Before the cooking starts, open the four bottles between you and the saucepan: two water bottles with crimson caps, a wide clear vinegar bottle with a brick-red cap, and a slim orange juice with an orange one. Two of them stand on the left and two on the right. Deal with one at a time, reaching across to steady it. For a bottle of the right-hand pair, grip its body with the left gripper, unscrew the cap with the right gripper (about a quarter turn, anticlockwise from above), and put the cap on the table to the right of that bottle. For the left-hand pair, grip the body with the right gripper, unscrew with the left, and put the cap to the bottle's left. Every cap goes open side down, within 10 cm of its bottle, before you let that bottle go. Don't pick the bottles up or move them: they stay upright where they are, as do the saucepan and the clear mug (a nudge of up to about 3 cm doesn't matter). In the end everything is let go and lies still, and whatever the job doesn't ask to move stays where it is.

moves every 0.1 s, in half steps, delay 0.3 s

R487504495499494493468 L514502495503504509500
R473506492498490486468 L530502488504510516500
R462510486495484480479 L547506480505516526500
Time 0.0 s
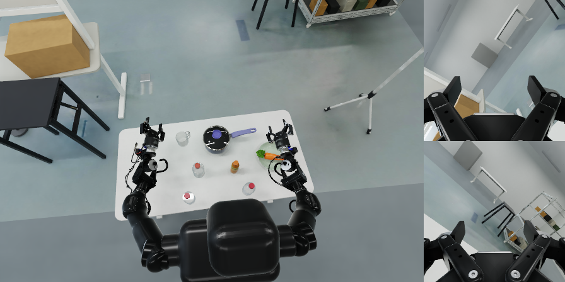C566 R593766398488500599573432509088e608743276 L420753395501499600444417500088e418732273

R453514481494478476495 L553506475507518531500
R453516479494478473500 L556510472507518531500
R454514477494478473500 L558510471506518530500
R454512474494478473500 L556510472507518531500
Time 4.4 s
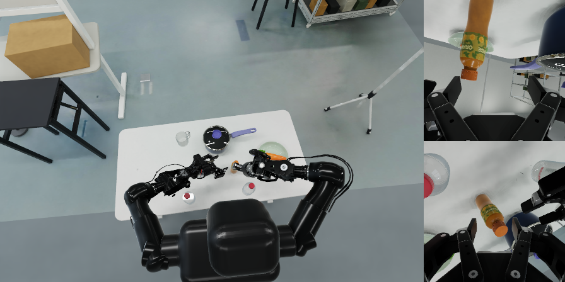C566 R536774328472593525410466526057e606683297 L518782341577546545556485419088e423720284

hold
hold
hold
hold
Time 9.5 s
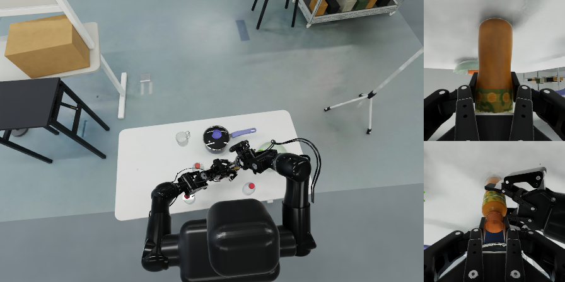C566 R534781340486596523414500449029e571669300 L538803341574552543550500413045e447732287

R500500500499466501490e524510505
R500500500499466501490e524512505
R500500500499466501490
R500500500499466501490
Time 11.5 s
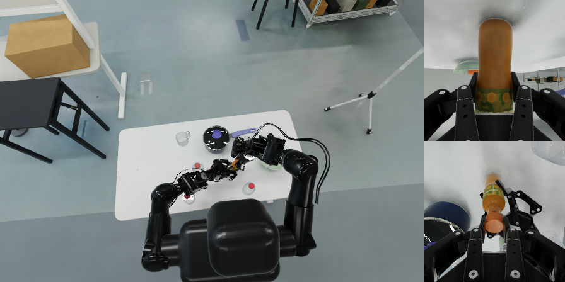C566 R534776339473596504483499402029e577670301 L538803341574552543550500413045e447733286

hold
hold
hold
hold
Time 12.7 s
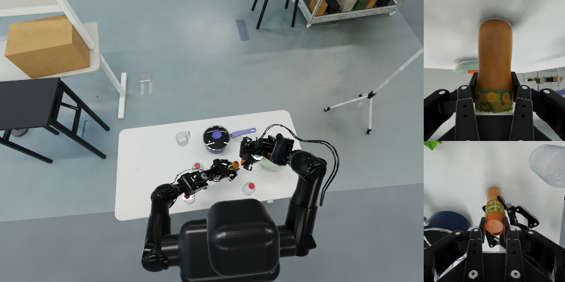C566 R544778339473596503484498401029e583671301 L538803341574552543550500413045e446734285

R523574504
R513546502
R507546502
R503562506503500500490e502552511
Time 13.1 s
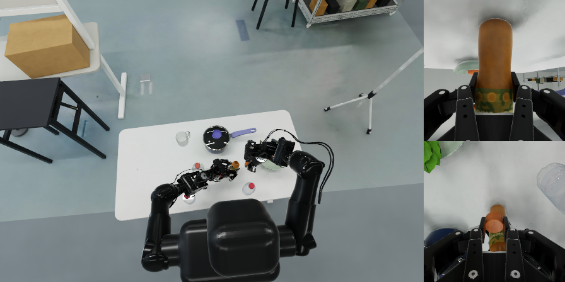C566 R551791340473596503483498401029e585679304 L538803341574552543550500413045e446734285

R504570499e502560511
R500546497
R497538500
R497538503
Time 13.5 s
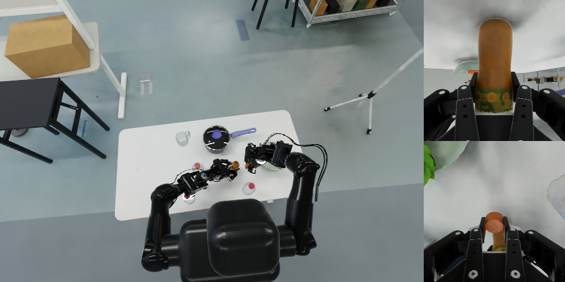C566 R553802341473596503483499401029e585688306 L538803341574552543550500413045e446734285

R499538499
R497530500
R497524500
R497520500
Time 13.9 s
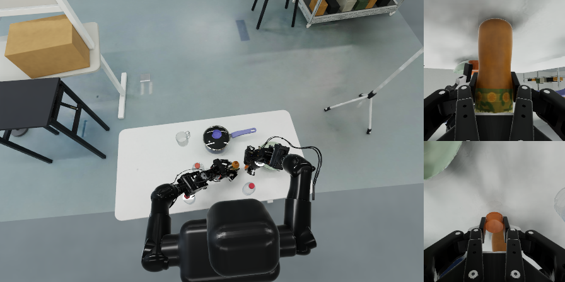C566 R553810341473596503483499401029e585695308 L538803341574552543550500413045e446734285

R497518500
R497516500
R497516500
R497516500
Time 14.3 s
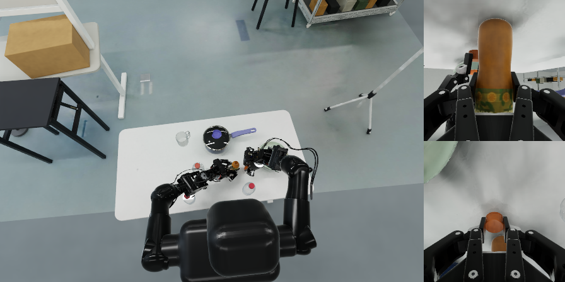C566 R553814341473596503483498401029e584700308 L538803341574552543550500413045e446734285

R497512500
R497506500
R497502500
hold
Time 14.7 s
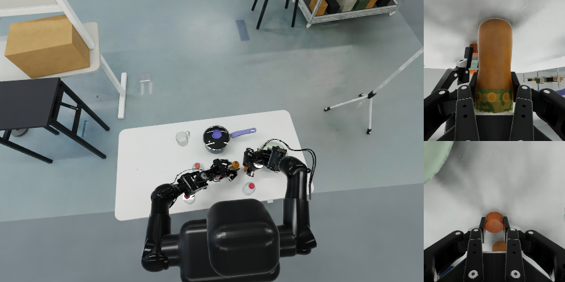C566 R553817341473596503483499401029e583702308 L538803341574552543550500413045e446734285

hold
hold
hold
hold
R499498501501500499528
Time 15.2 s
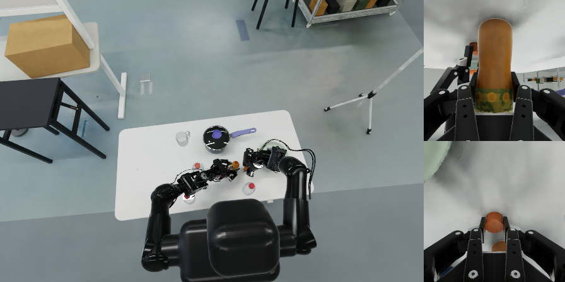C566 R552817341473596503483499401029e583703308 L538803341574552543550500413045e446734285

R500498500500500500528
R499498499500500500523
R500498500500500500506
hold
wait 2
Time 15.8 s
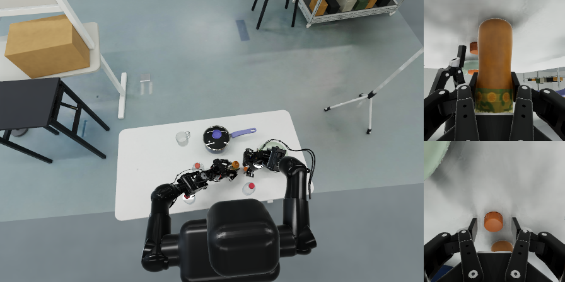C566 R552817341473596503483499401055e583702308 L538803341574552543550500413045e446734285

hold
R501486501 L500500500500500500540
R501472501 L500500500500500500540
R501458501 L485490492500500500538
R500452500 L469480482500500500518
R509428497501504501500 L460462466500502503500
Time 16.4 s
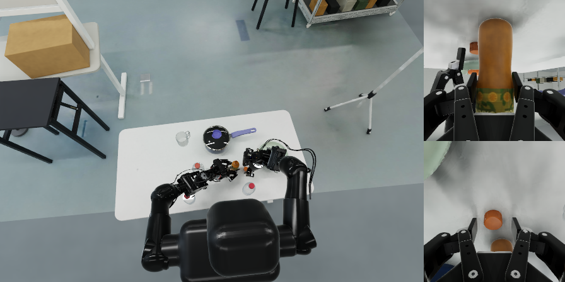C566 R552815341473596503483499401055e583700308 L538803341574552543550500413060e445734285

R517408492501508501500 L458448452500506503500
R523412492503510500500 L474452448500508503500
R523426489501508499500 L486464450500506503500
R525432485500508500500 L498466448500508503500
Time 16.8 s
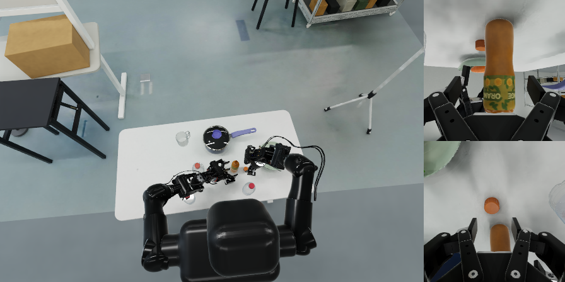C566 R553803340473596504482498402055e586690306 L533797335574553541549500413087e437730285

R514456492501506501500 L498478466
R515458486501508501500 L507482463500506500500
R518450475500510500500 L514486451500506497500
R516448479501510501500 L519486447500506497500
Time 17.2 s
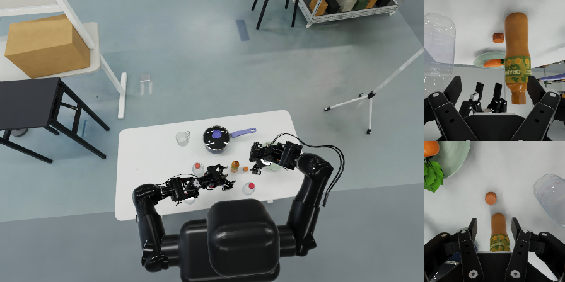C566 R558789338473596506476499403055e593676301 L530790325575554538545501410087e429726284

R512458483501508501500 L514490454499506499500
R509476492 L508494473
R503484489500504500500 L508500482
R502486482500506500500 L511502479501502499500
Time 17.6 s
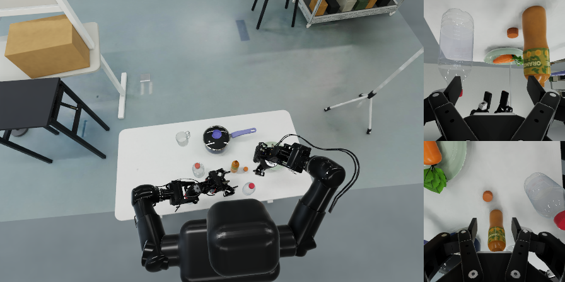C566 R561779333473596508471500404055e597669295 L533786316577553535541501409087e427725284

R501484483e519490482 L514502474
R500486486500504500500 L511502479
R499488490 L511502482499504499500
R499490490501504501500 L509502483
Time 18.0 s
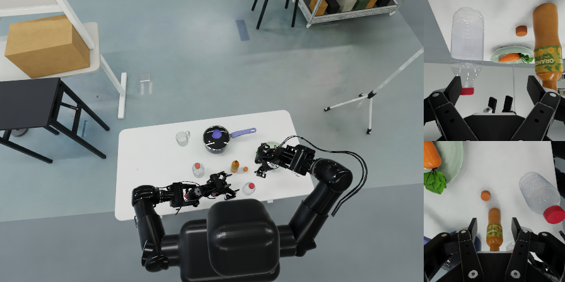C566 R561776330474596509468500405055e600665292 L535786312578553534540501408087e428726284

R500492489 L509502486
R502492487 L509502486501502499500
R500492492500502500500 L508502488
R500496497 L504500493
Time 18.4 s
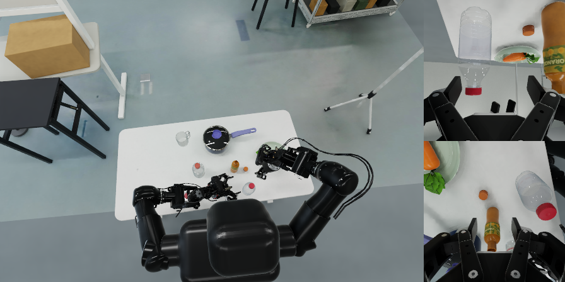C566 R561773328473596510466500406055e602664289 L536786310579552533538500408087e428727283

L503500494
L502500496
L502500496
hold
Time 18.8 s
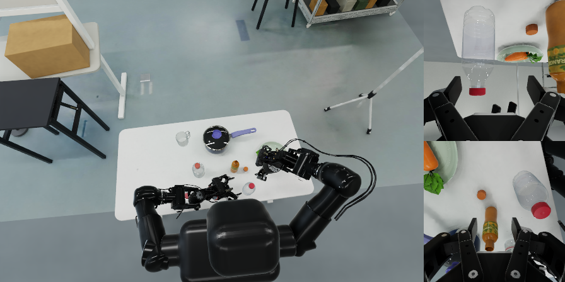C566 R561772327473596510465500406055e603663288 L537786308579552533538501407087e429728283

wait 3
R488500473499504499500 L514512492500502497500
R476500445499506499500 L529522484502504496500
R477498455 L523520487
R479502457499502501500 L529524493502502496500
R475508447500506500500 L538534497502502493500
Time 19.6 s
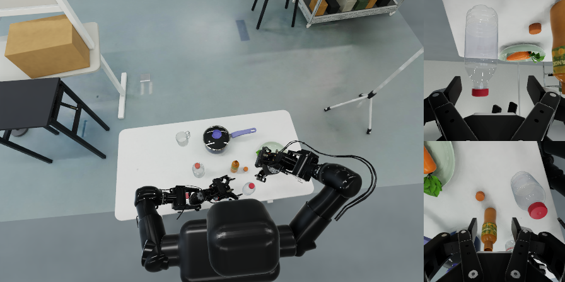C566 R560772323475596511462500408055e603662287 L539787307580550532537501407087e430729283

R474510437 L540538493500502494500
R483506458499500501500 L527524497
R491514481 L527518502
R495520494 L528516509
